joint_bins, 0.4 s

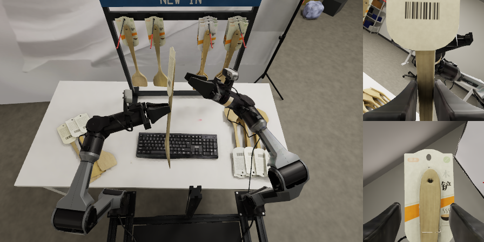R joints 12 88 -78 -55 -66 107, 282 -8 553, 13 86 49, 84 17 -52, 49. L joints -7 62 -63 -90 66 55, 223 75 479, 31 -95 4, -83 -25 51, 18. Camera -146 24 1016, 51 0 -86, 0 -100 0

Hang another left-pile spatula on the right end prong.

128 128 128 128 128 128 128 128 128 128 127 129 128 0
